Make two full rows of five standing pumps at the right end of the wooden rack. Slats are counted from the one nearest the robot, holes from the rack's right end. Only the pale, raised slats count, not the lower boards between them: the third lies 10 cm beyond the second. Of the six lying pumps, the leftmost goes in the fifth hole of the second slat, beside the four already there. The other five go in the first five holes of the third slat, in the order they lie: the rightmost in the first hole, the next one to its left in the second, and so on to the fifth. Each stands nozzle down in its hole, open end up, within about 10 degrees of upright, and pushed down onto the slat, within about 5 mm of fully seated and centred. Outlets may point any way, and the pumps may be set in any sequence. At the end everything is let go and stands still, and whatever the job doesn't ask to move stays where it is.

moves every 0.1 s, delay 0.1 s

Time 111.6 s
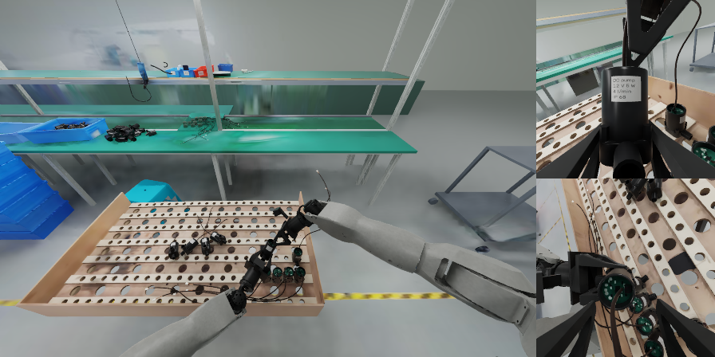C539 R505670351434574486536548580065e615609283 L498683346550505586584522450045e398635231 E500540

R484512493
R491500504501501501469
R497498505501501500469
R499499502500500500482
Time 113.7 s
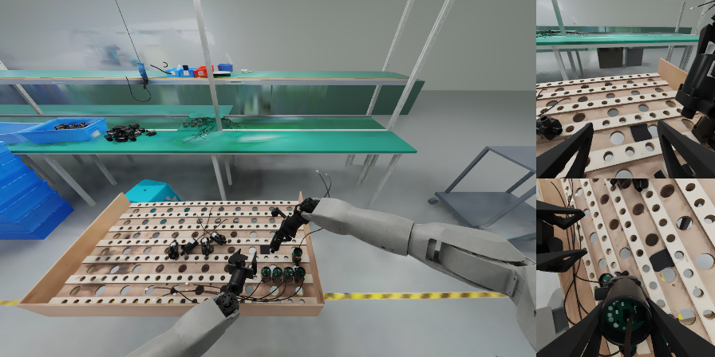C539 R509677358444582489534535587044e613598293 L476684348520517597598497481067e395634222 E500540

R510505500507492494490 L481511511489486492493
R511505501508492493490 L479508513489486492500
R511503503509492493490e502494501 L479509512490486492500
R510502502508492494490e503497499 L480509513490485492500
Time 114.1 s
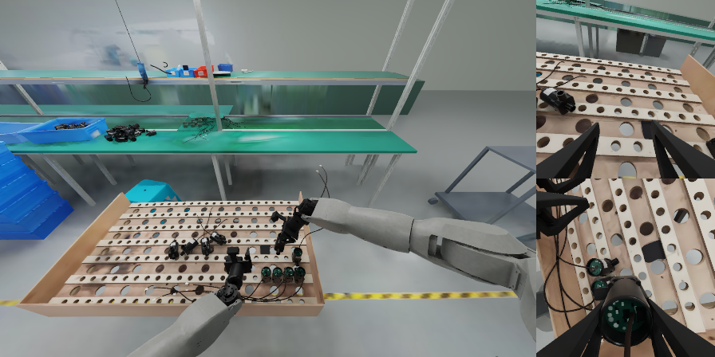C539 R513679359454588492526522594044e613594295 L468688353503530595599483502057e399637222 E500540

R511506500507492494490 L481510512489485492500e520511499
R514510497507492493490 L483510512489486491500e523512499
R513511498507492493490 L482510512490486491500
R512510502508492493490e502503497 L483513509489486491500
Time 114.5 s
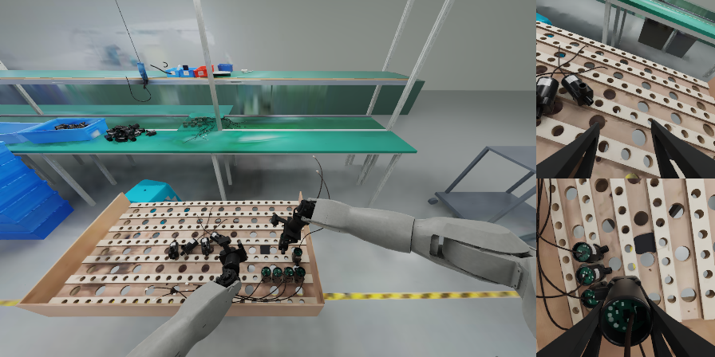C539 R517682359463593497516509598044e614594295 L458689360487543589593473526057e406641223 E500540

R509515503506494495490e499511494 L482512511489486491500
R505524496503497498490 L482509513490485492500e528511508
R505534489499498498490 L481505516490485492500e531511511
R505534491 L485507514490486491500
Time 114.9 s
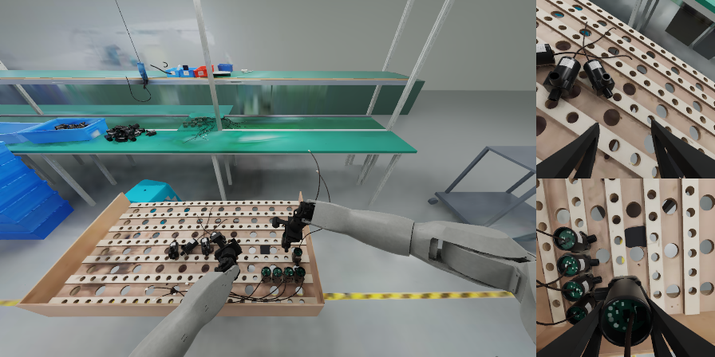C539 R520686362468595503510500600044e613597293 L448694365475558578581469549057e413644226 E500540

R500528495e491519493 L488510513490487490500
R498523499e491519492 L483509514490486491500
R498523496 L480507515490485492500e532506522
R500524491 L482505517490486492500e534505524
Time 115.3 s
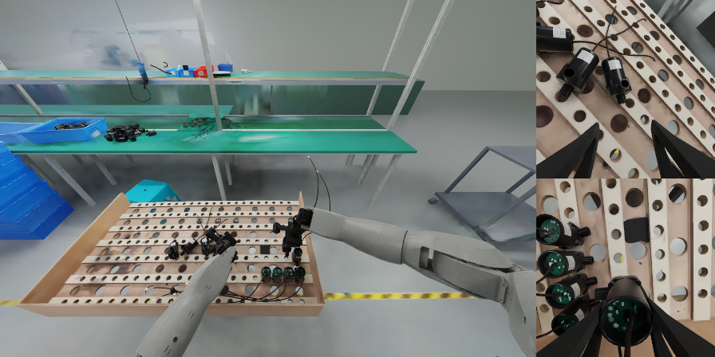C539 R521695363469595504510499599044e610604291 L439698370469572562565468569057e423647232 E500540

R500517494 L488512516491487491500
R500512496e496507496 L492516515492490492500
R499507498e497506496 L496515510494492494500e560504519
R499506497 L500520507494495494500e544501517
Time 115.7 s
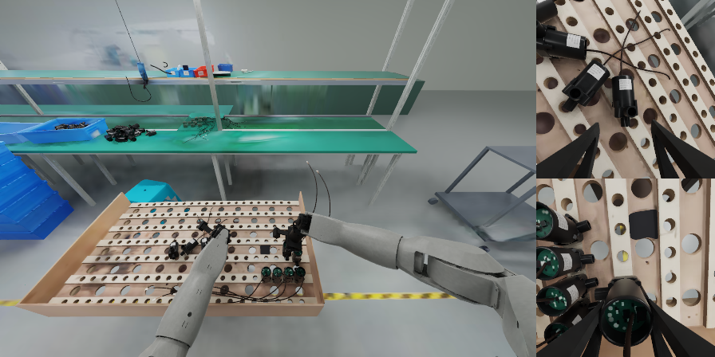C539 R521701361470595503510500600044e608607289 L430700377466579550550470581057e438649241 E500540

R499507495 L504520507496497496500e529498516
R498506496 L503515506497499498500
R498504497 L499508506
R498504496 L497505506499499499500
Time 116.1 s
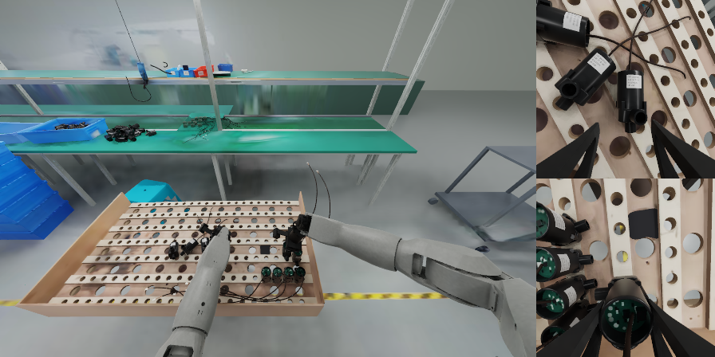C539 R521702361470595502510501600044e607609288 L430708379468584544545472585057e449649246 E500540

R499504496 L496505504e513498507
R500505496 L497506503e516498505
R500505497 L504508502
R499506496e499503498 L509509503
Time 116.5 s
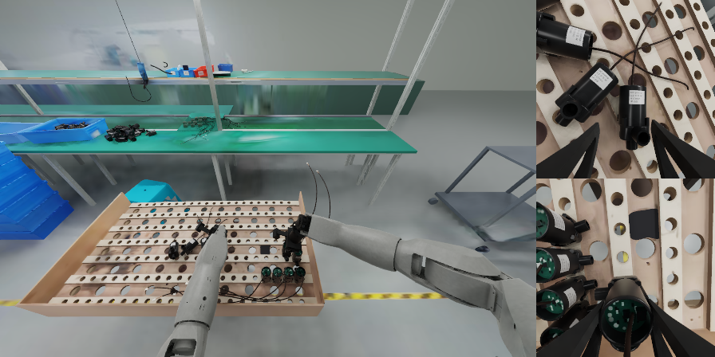C539 R521703361469595502510501600044e607609288 L426709381466583544543473586057e451648249 E500540

R499505496e499503498 L504505502
R498504496 Le508499501
R499504495 Le508499500
R499503496 L503501499
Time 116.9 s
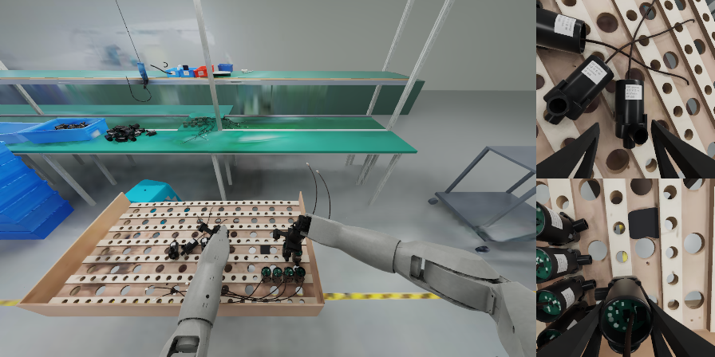C539 R521704361470595503510500600044e607610288 L426711381466583544543473586057e453648250 E500540

R499501497 L505501499
R498501497 L504501499
hold
hold
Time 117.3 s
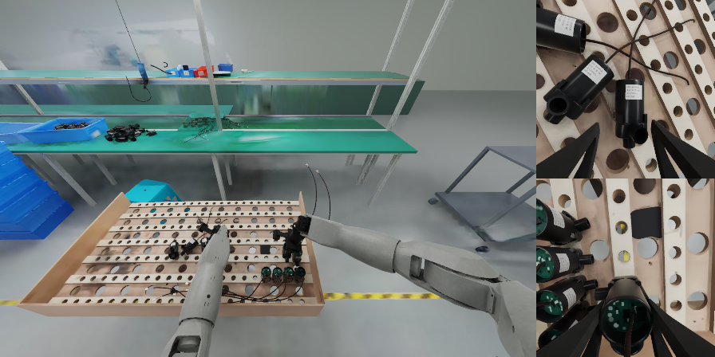C539 R521704360470595502509501600044e607610288 L428711381467584544544473586057e454648250 E500540

hold
hold
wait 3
R501501500 L499501502
R501503500 L499504503501501500500
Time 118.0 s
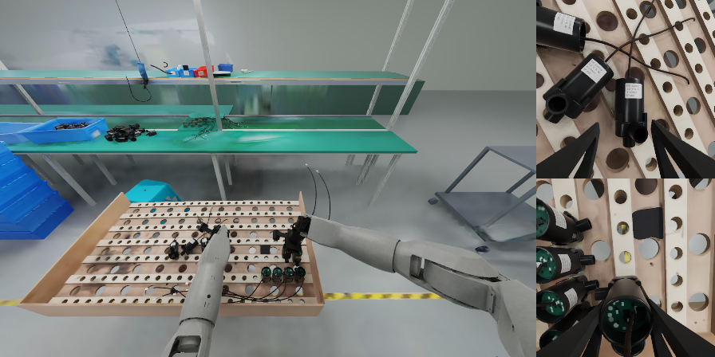C539 R521704360469595501509501600044e607610288 L428711381467584544544473585057e454648250 E500540

R501503500 L498504504
R501504499 L497502504e506497505
R501505499 L496502505e508497506
R501505499 L499501505
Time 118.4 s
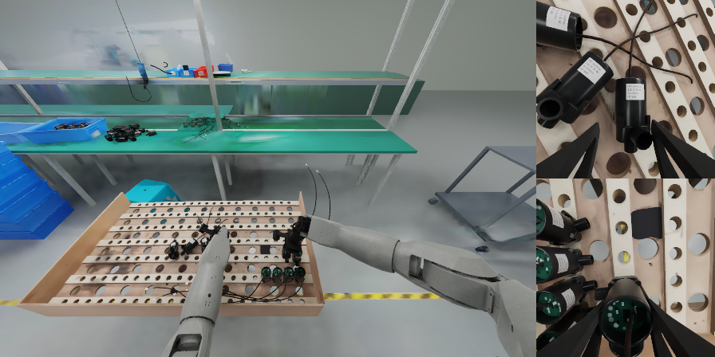C539 R521705360469595502509501600044e606610288 L427714382468584544545472585057e455648251 E500540

R501505499 L502503505501501499500
R502505499 L500504506
R502504499 L498503504
R502504499 L497502505
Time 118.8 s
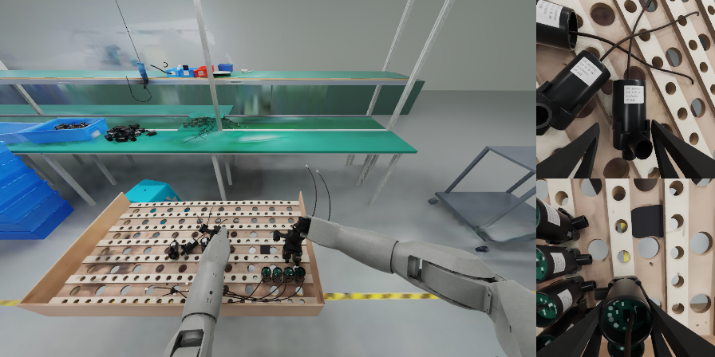C539 R521707361469595501509501600044e606611288 L427716383469584545545471585057e456647253 E500540

R501505499 L497502506502500500500
R500505498 L496501506e504497505
R500505498 L496502504e504497505
R500506499 L498503504
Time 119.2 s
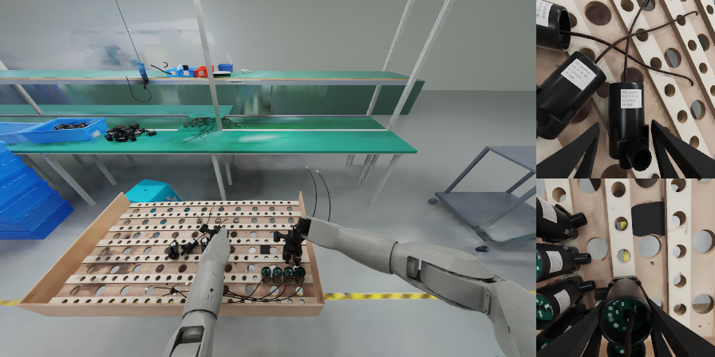C539 R521708360469595501509501600044e605611288 L426718385469583546545470584057e456646254 E500540

R501506499 L501502505
R501506499 L499501506
R500507499 L496502506
R501506499 L496502504
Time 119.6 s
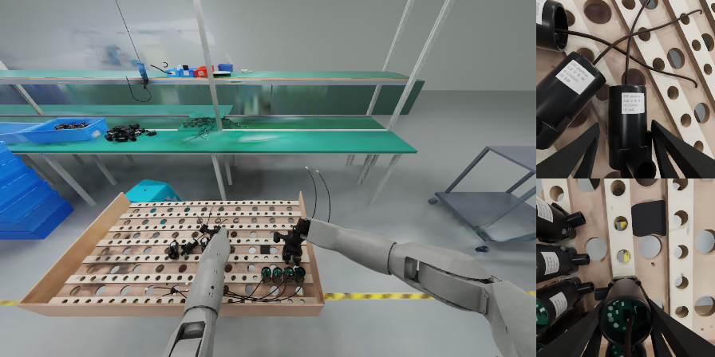C539 R521710361469595501509501600044e604612287 L426720387470583546545470584057e456645257 E500540

R500506499 L496503503
R501506499 L495503504
R500506499 L495502504
R500506499 L495501505
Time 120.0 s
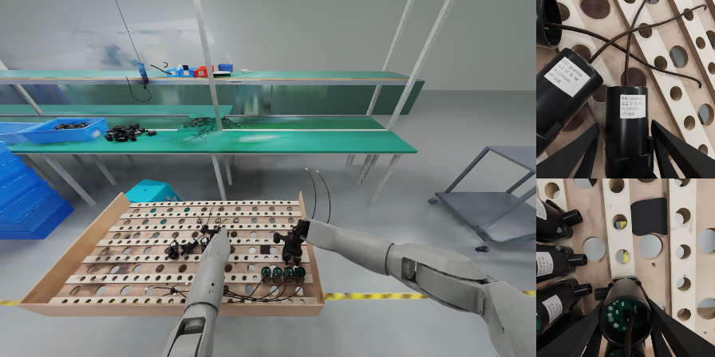C539 R521712361469595501509502600044e603613287 L426722387470584546545470584057e456644259 E500540

R500507499 L495502505
R501506499 L495502505
R501504499 L496499504
R501502499 L496498502
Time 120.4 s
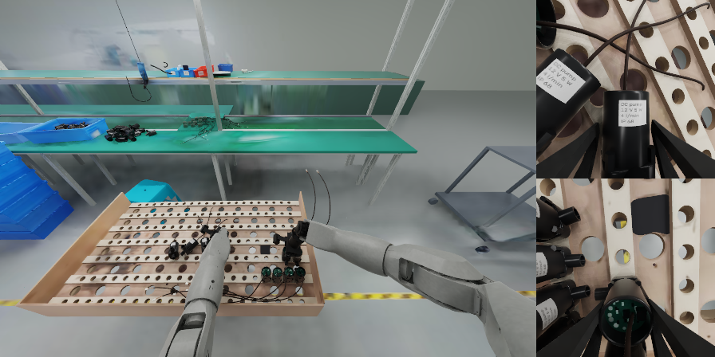C539 R521714361469595501509502600044e602614287 L426724388470584546545470584057e456643260 E500540

L496498500
L497498500
L497497501
L497498501
L498498501
hold
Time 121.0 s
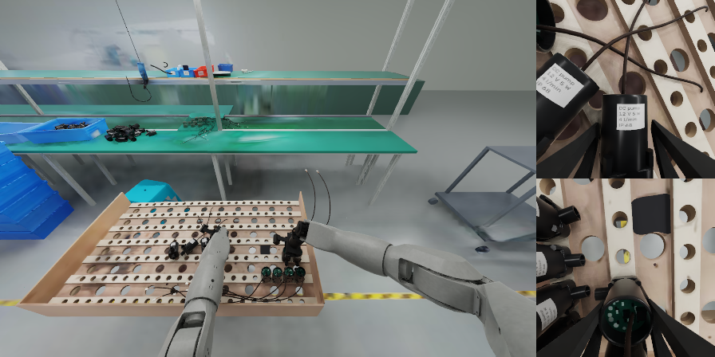C539 R521714361469595501509502600044e602614287 L425723389470583546545470584057e456643261 E500540

hold
hold
R501499500501500500523 L499499500501500500477
R500499500501500500523 L500499500501500500477
